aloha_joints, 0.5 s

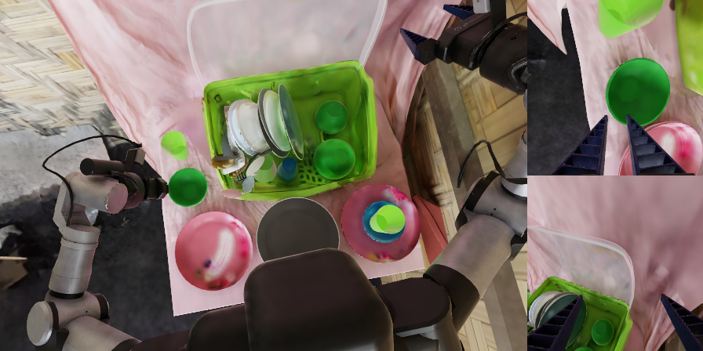R joints -51 -68 -24 -91 -74 88 -95, 526 -386 507, 86 29 -41, 32 -95 -1, 103. L joints -33 55 -15 -97 71 86 71, 411 252 102, 20 -31 -93, -17 -95 28, 26. Camera 150 17 1076, 24 -5 -97, -22 -98 0
[-0.577, 0.968, -0.258, -1.698, 1.240, 1.506, 1.238, 0.25, -0.897, -1.182, -0.419, -1.593, -1.296, 1.542, -1.657, 1.00]

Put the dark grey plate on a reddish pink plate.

[-0.380, 0.963, -0.110, -1.816, 1.451, 1.475, 1.250, 0.26, -0.897, -1.182, -0.419, -1.593, -1.296, 1.542, -1.657, 1.00]
